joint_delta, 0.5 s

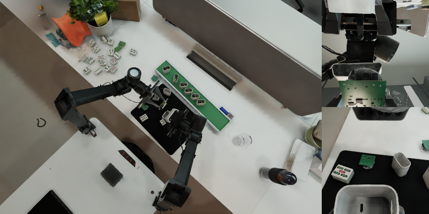R joints 19 112 85 -37 -60 -62, 363 -24 145, -8 89 -45, 100 10 2, 46. L joints -17 97 65 19 67 -167, 372 32 248, 9 -99 -11, 100 9 -1, 38. Camera 208 -118 1071, 18 16 -97, 68 -74 0

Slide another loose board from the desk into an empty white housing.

R518506534564483606489 L463536513538475485488
